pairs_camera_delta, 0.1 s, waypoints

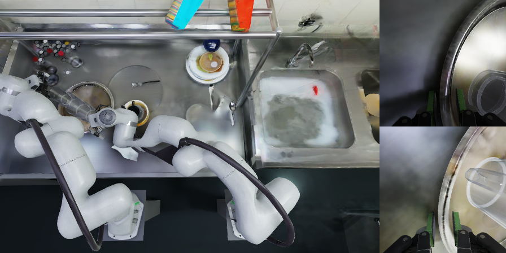R -477 -47 1209, -37 -1 93, -79 -52 -32, 28. L -765 -175 1238, 43 10 90, 87 20 -44, 29. Camera 1140, -1 -32 -95

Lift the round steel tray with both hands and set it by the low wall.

R: position x=-2 y=+1 z=+2 rotation rx=-0.1 ry=-0.1 rz=+0.2 grip=+1 | L: position x=+1 y=+1 z=+1 rotation rx=+0.1 ry=-0.2 rz=+0.0 grip=+1
